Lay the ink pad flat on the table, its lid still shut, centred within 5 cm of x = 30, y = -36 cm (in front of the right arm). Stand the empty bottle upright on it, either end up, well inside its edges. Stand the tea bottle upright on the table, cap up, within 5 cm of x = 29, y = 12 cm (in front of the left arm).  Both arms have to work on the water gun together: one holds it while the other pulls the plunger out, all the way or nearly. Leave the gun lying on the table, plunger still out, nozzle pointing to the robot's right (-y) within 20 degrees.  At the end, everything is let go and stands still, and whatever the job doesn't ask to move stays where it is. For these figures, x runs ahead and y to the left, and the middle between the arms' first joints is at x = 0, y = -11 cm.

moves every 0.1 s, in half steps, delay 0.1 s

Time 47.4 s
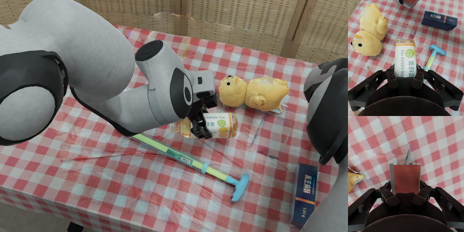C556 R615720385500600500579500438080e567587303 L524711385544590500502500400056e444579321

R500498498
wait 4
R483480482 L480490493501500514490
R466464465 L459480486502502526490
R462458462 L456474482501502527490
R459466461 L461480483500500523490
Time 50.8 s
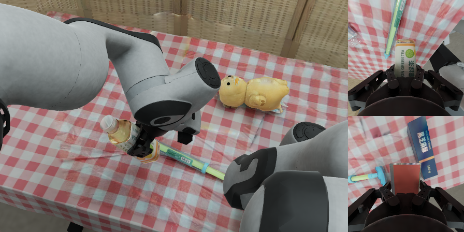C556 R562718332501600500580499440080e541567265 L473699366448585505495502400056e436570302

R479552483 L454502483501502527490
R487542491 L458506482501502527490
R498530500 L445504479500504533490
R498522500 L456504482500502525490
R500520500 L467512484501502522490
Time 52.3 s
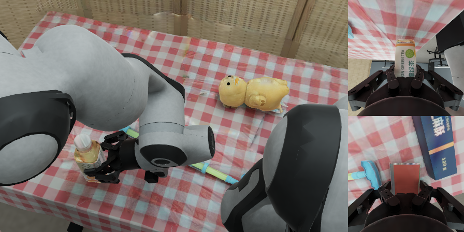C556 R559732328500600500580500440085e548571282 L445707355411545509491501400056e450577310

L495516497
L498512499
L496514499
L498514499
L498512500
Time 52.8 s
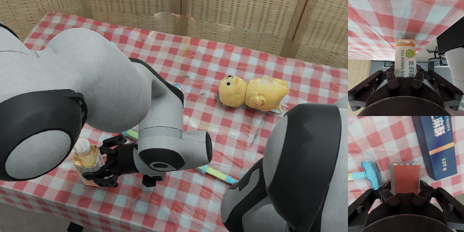C556 R559732329500600500580500440085e548571282 L444710354411544509491501400056e452579312

L500508500498502500529
L500506500498502500529
L500504498498500500529
L499504496498500500522
L499504496498500500513
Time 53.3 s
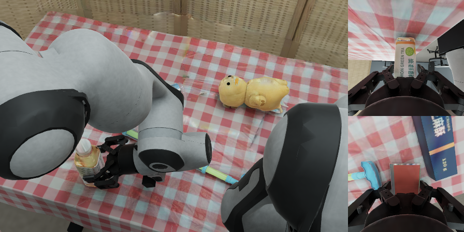C556 R559732329500600500580500440085e548571282 L444711355411544509490501400076e452579313

L499506496498500500505
L501506496
L501506496
L501506496
L499506496
L499506496
L501506498
L501506498
L501506498
L501506498
L524496496
L544488493
L564476492
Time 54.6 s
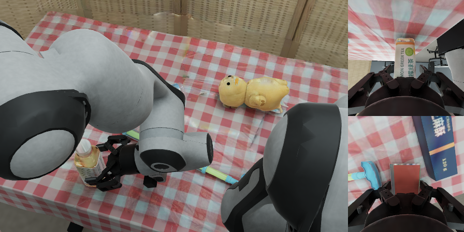C556 R559732329500600500580500440085e548571282 L446710354411544509490501400085e453579313

L566472492
L564476492
L539458500496500493473
L516440504494502485473
L498424509495502479477
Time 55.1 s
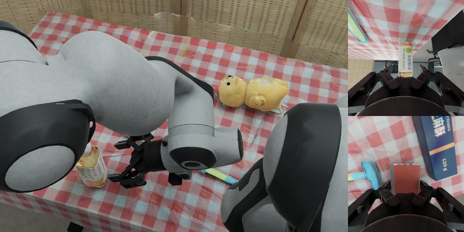C556 R559732329500600500580500440085e548571282 L461702354412546509490500401076e454579309

L497454503497500486486
R500490500 L497468511495502489495
R500480500 L493466522495502487500
R500472498 L491438537497502478500
R499480496 L489454521497502486500
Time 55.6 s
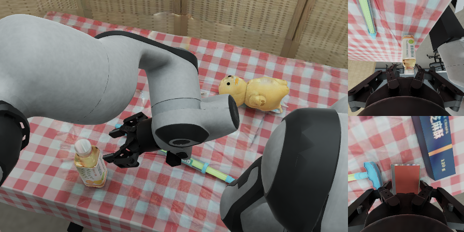C556 R559730329500600500580500440085e547570279 L460687358420559509489499401058e439571301

R499466496 L483464531496504484500
R501448496 L481458554495504479500
R488438519497504505500 L470440576495502472500
R470450538496508507500 L465448565494502477500
R463466557494508508500 L477480549494504483500
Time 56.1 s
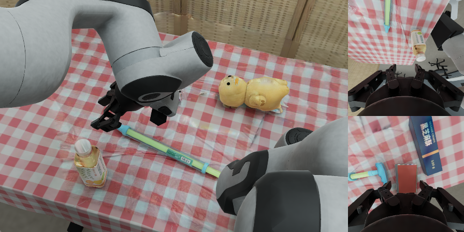C556 R557719331499600499579500439085e540567265 L454673371433573508487499401058e425567292

R480480534495506505500 L489494532497504488500
R477484533495506505500 L481484538497502486500
R469486543495508505500 L478484543496504484500
R459480566496510507500 L470482559495502481500
R472486544495506505500 L480488542497502486500
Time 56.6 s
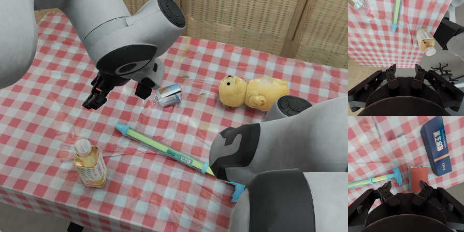C556 R550714343494600496575501433085e539567268 L449669382443582507484498401058e420566291

R476490537495506505500 L485490537497502486500
R470488545495508505500 L482492544496504484500
R459482566496508507500 L467488564495502481500
R472488544496506507500 L474494544497502486500
R476492537495506505500 L487500540497502488500
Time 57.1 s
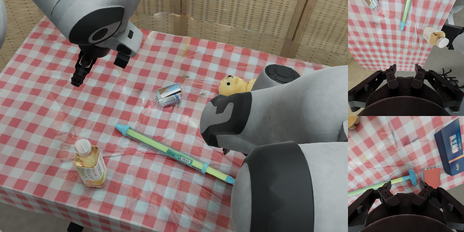C556 R542710357489599493570502429085e541568275 L442665395455589506483497402058e418566292

R468490545495508505500 L483500548496504484500
R456486565494510508500 L466496568495502481500
R470490545496506507500 L474500546497502486500
R477492539496506507500 L487504538497502488500
R468490545496508507500 L483504548496504484500
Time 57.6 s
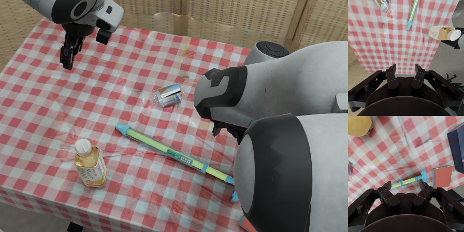C556 R536708368484598490565503424085e542571284 L436664406467594504481497402058e419567297

R456488565494510508500 L464502569497504480500
R469492547495506505500 L472504546497502486500
R473494540497506505500 L487508538497502486500
R469490547495508505500 L483510548496502484500
R456488565494508508500 L461510567497502480500
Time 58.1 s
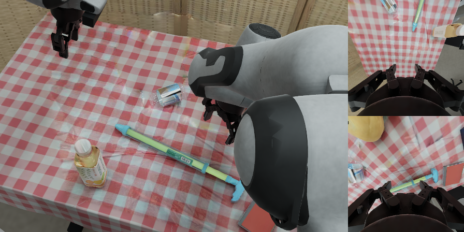C556 R528707380479597488559503419085e543575292 L431665418480598502479498402058e421568304

R470492547496504507500 L472510546497502488500
R473494540498506507500e516518529 L486512541497504486500
R466492544496508507500e514522532 L483514548496504484500
R454492565494508508500 L465520565495502481500
R472496546495506505500 L474516546497502488500
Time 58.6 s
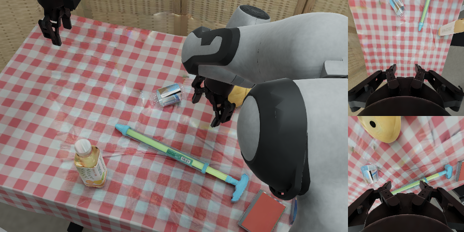C556 R520705393473595486553503415085e545580301 L423668431494600500477499403058e424572315

R473496542497506505500 L489518538497502486500
R468494545495508505500 L482524542498502482500
R454494565494508508500 L465536556495504479500
R468498545496504507500 L475528541497504488500
R475498541497506505500 L497532528498502490500
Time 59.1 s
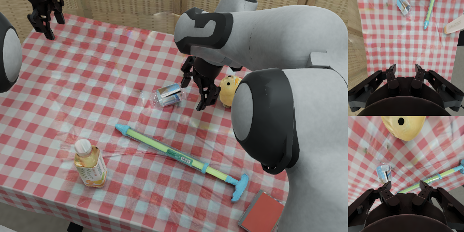C556 R511705407468593484547502412085e545589312 L416674442508600497475499403058e424579329

R468498545495508505500 L498544523499502488500
R453500559494508508500 L482562527496502484500
R466504546496506507500 L482550525498502490500
R479506530497504505500 L501514512
R481506521499504504500 L507494502
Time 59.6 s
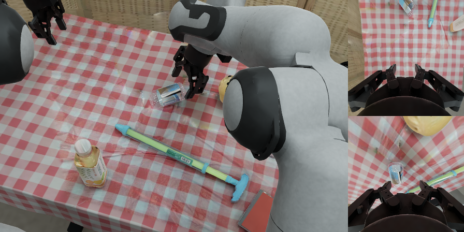C556 R504707418463592484541500409085e544598321 L414685448516599495474499404058e423586338

R476512520
R480512519499502504500 L496504499
R487504514 L498504499
R489500513 L498504499
R488500509499502502500
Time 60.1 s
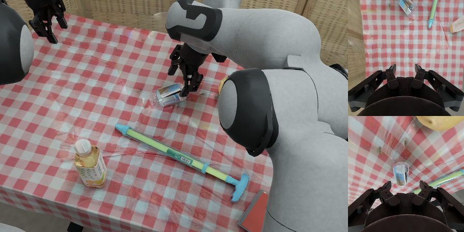C556 R501711422461591484539500408085e544603325 L415684448517598495474500404058e423586338

R488502509
R488502509499502504500
R488502511
R491498506
R494494501
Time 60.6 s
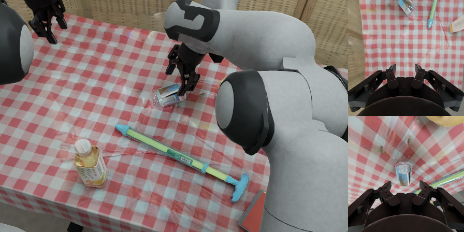C556 R499713424460590484537500407085e543606326 L414684448517598495473499404058e423586338

R498492499
R498492499
R498492499
R498492499
R498492499
R498494499
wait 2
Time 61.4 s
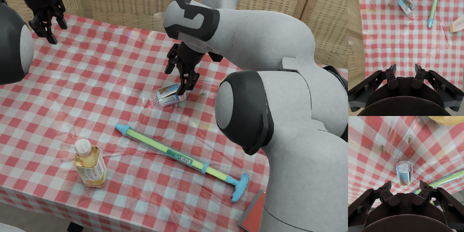C556 R498712424459590484538500407085e543607327 L414684448517598495473500404058e423586338

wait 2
R494522500
R487544497500502500500
R483560498
R485558498
R492540500
R494532501
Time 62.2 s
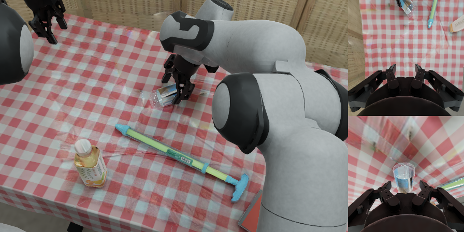C556 R495723423459590484537500407085e542610329 L414684448517598495473500404058e423586338

R496520501500500500460
R499510502500500500460
R501500504500500500460
R501500504500500500460
R500502500500500498460
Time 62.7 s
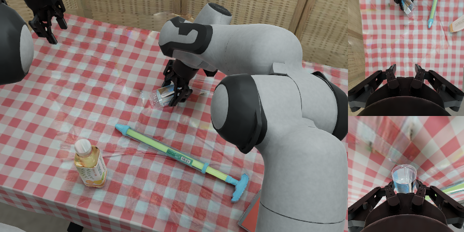C556 R495726423459590484537500407058e542612330 L414684448517598495473500404058e423586338

R500502500500500498460
R503480497500500498460
R506460492500500498460
R514426480
R519410468
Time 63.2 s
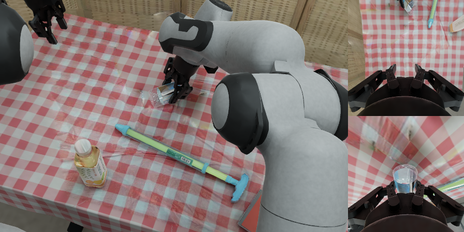C556 R495720422459590484537500407054e542609328 L414684448517598495473500404058e423586338

R513444476
R504486491
R496516501
R499510504
R501494504
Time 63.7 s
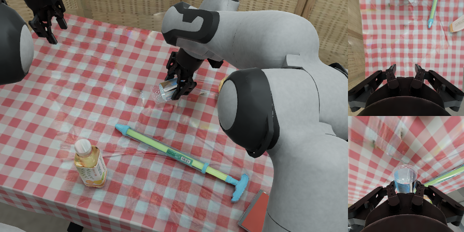C556 R497712418459590484537500407054e543601323 L414684448517598495473500404058e423586338

R500496502
hold
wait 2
R517492477499506488490
R532480455500510475490
R530476453500508475490
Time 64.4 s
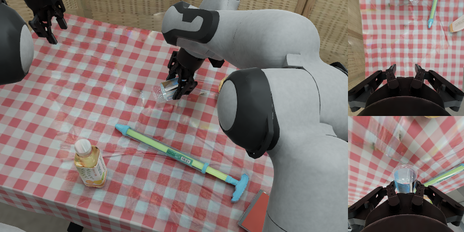C556 R500710417463592484534497406054e543599321 L414684448517598495473500404058e423586338

R525478452500508477490
R538492453499512473490
R540494453500510475490
R530484449502508475490
R534488448499510471490
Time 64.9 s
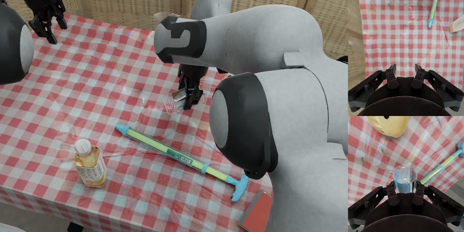C556 R508706404482597486525491404054e538586310 L414684448517598495473500404058e423586338

R535494452499510473490
R531490453500510475490
R539490451501510473490
R537492451500508475490
R530492449500508475490
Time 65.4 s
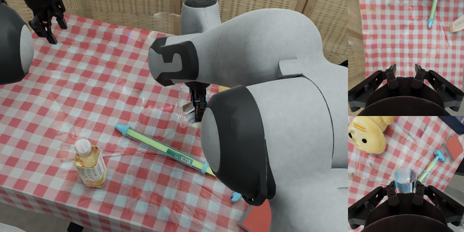C556 R517703392504599486513485402054e535579301 L414684448517598495473500404058e423586338

R537492450499512473490
R535494452500510475490
R533492452500508475490
R541492449501510471490
R535496452500508475490
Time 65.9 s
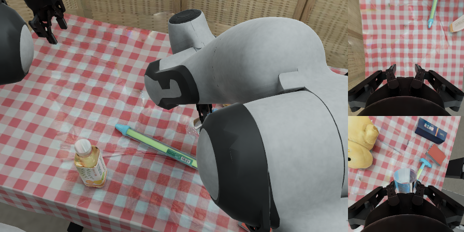C556 R525702379524596483501483402054e534575293 L414684448517598495473500404058e423586338

R531494451500508477490
R539494449499512473490
R536496454500508475490
R531498453500508475490
R538496447501512471490
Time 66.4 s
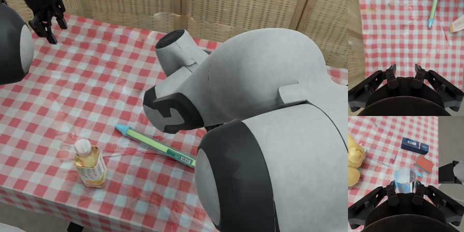C556 R534701366543588480489483402054e533572287 L414684448517598495473500404058e423586338

R534496454500508475490
R530498453500508477490
R539498449501510473490
R536500454500508475490
R530504453500508477490
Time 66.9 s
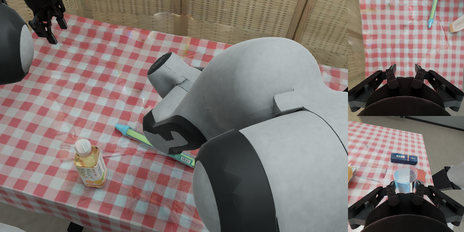C556 R543701353560576474476486404054e532572285 L414684448517598495473500404058e423586338

R537500450499510473490
R534504454500508475490
R530514455500508477490
R536512454499510473490
R532510457500508475490
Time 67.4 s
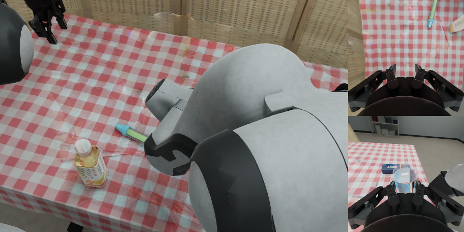C556 R552702341572562468466492406054e531572287 L414684448517598495473500404058e423586338

R524520463500508477490
R523518467501508479490
R525522469499506480490
R516516482501504487490
R510510489500502492490
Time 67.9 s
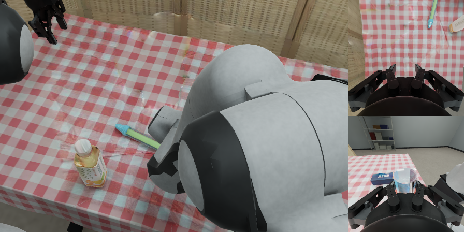C556 R558707331580547462458498409054e529576294 L414684448517598495473500404058e423586338

R507512494
R508518492501500496490
R509516494
R505512497
R502512500
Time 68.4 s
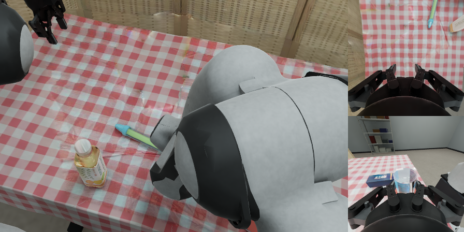C556 R560711328581544462457500410054e528578297 L414684448517598495473500404058e423586338

R502512500
R502512500
R502510501
R503506503500500498531
R503504503500500498531
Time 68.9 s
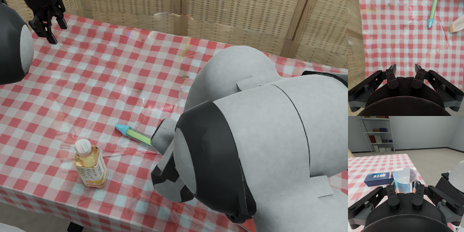C556 R560713328581544462457500410054e528579298 L414684448517598495473500404058e423586338

R501502504500500498531
R500500502502500500523
R500500502502500500513
hold
hold
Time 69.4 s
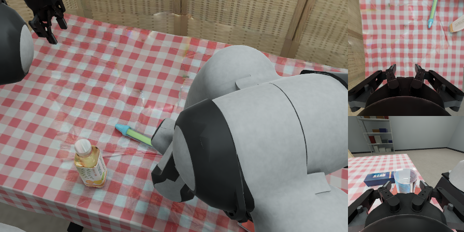C556 R560714328581544461457500410085e528579299 L414684448517598495473500404058e423586338

hold
R482490511
R462480520
R441470527
R435468527
R440472525
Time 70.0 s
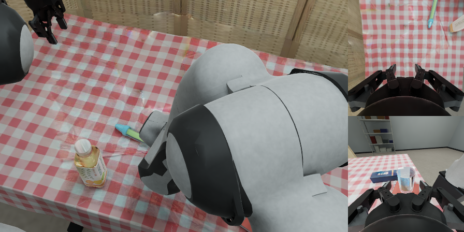C556 R552710332581544462457501410085e526579298 L414684448517598495473500404058e423586338

R442480531502502510473
R441486535507502519473
R441486537510502522477
R462488522506500515487
R461496524506500515500
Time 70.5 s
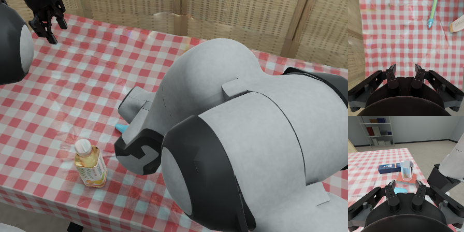C556 R537705341575556465457501410060e525578295 L414684448517598495473500404058e423586338

R453500533509502518500
R437492545510502524500
R459490527506502515500
R461498524506502515500
R454504532509502518500
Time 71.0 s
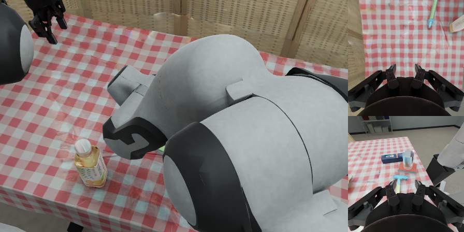C556 R526704349565569469456501410058e525576293 L414684448517598495473500404058e423586338

R437500547510500524500
R460496529506500515500
R463500526506502515500
R453504533509502518500
R437502547510502524500
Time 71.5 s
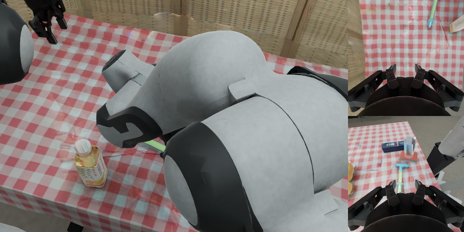C556 R514704358553581474455501411058e525576293 L414684448517598495473500404058e423586338

R460500529506500515500
R462506528506500515500
R451510535509502518500
R437510547510502524500
R462506530506500515500
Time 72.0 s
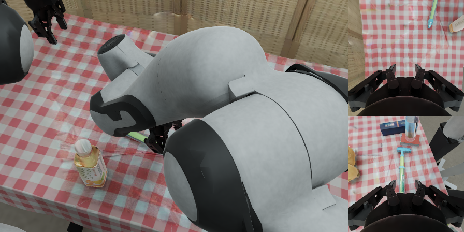C556 R501705368538591482454501411058e525577295 L414684448517598495473500404058e423586338

R462512528506500515500
R451516533509502518500
R443520543510502522500
R464514530506500515500
R474518521503500512500
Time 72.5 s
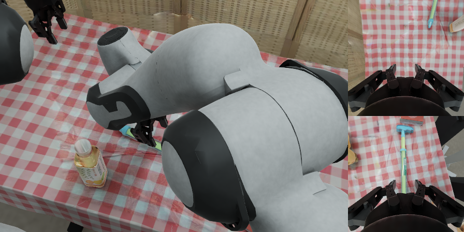C556 R489708377523597489453501412058e524580299 L414684448517598495473500404058e423586338

R477524514502500510500
R477528514502500510500
R484524512504500507500
R486514510503500505500
R489510507501500504500
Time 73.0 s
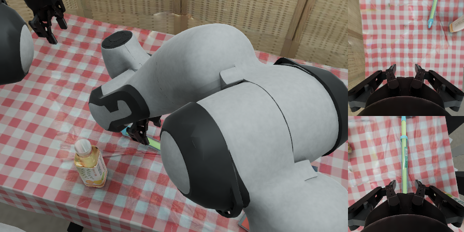C556 R484713381516598492453501412058e524582302 L414684448517598495473500404058e423586338

R491512506501502504500
R489512507501502504500
R489512507501500506500
R489512507
R493506506
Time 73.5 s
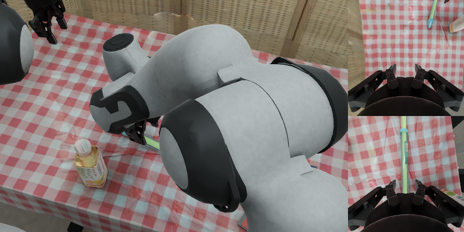C556 R482716382513599494453500412058e524583304 L414684448517598495473500404058e423586338

R496502501
R498500499
hold
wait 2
R502520500
R502540500
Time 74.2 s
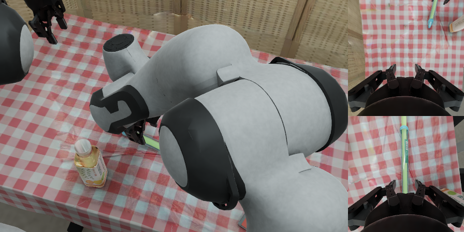C556 R482717383513599493453500412058e523584305 L414684448517598495473500404058e423586338

R502552500
R503548503
R501532504
R499526504
R499514502502498500460
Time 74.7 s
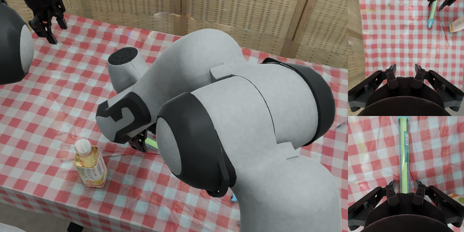C556 R482727382512599493453499412058e522588310 L414684448517598495473500404058e423586338

R500506502502498500460
R500498502502500500460
R502498501500500500460
R502500501500500500466
R502500500500500500472
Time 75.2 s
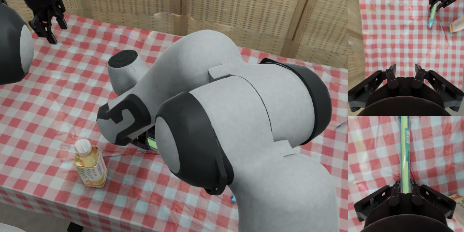C556 R482728383512599493453500411028e522589310 L414684448517598495473500404058e423586338

R504482501500500500472
R508466500500500500472
R524442498
R535430493
R525456494
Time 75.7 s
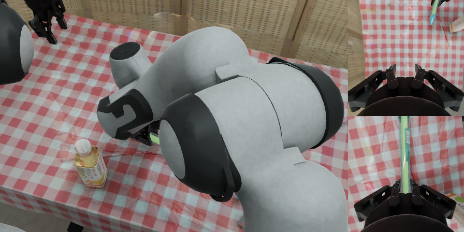C556 R485721383512599494453500412028e524586307 L414684448517598495473500404058e423586338

R507486496
R493510498
R496506501
R501494504
R502494500
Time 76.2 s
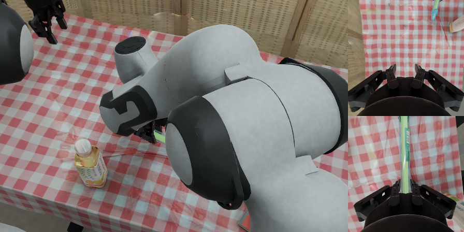C556 R487717382512599493453500412028e525583304 L414684448517598495473500404058e423586338

hold
hold
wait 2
R502470500502484500490
R504440501502466500490
R504448499500478500490
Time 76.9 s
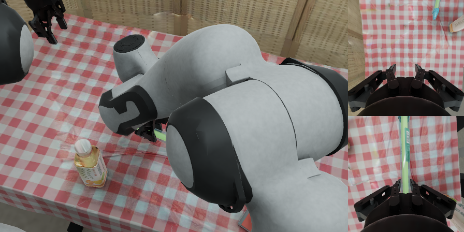C556 R487714383512599495461500408028e526582302 L414684448517598495473500404058e423586338

R507452496498480499490
R506456499498472500490
R504446501500476500490
R510436498500474500490
R507446496498466500490
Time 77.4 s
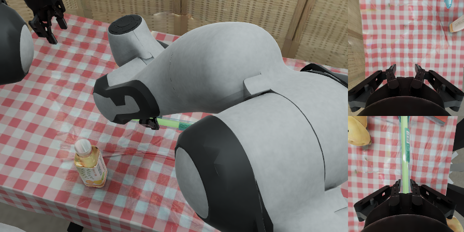C556 R489699383514599499483501401028e528576293 L414684448517598495473500404058e423586338

R510460500499462502490
R514472499498462500490
R512496497498462500490
R513502501500460500490
R515500500500460500490
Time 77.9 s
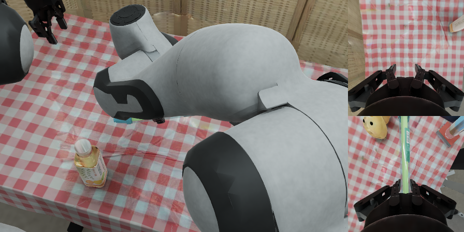C556 R491692383514599502518500402028e530573287 L414684448517598495473500404058e423586338

R516500500500462502490
R516500500500462502490
R515500500500460502490
R514500499500462500490
R515500500500462500490
